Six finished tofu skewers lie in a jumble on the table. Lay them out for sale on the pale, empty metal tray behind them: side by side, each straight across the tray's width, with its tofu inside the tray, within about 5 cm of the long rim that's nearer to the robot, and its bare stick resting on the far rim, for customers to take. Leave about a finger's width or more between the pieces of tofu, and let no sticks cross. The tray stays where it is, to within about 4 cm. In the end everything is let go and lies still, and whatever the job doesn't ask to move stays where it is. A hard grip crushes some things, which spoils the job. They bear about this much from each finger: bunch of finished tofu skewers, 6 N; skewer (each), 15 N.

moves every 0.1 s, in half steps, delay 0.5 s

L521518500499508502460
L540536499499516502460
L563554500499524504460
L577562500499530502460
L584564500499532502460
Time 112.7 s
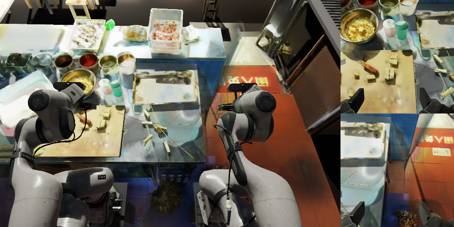C560 R582718386501588548600497503089e571669235 L404718385502588548600498500089e423669235

L585562500502532501462
L587562503502532501472
L587564503501534498482
L568550503501526498492
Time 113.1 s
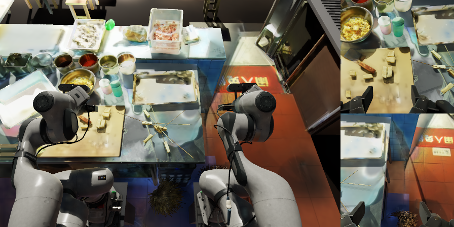C560 R582718386501588548600497503089e571669235 L409723385503589546600499493061e421669235

L568550503499528498500
L570554504499528498500
L578560504499532498500
L565552505499526498500
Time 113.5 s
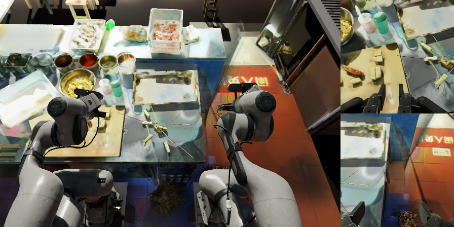C560 R582718386501588548600497503089e571669235 L420733384509589544598501478021e414669235

L565554505498526501500e610462537
L561558506499526504500e615460542
L556566508500528506500
L541554510500522506500
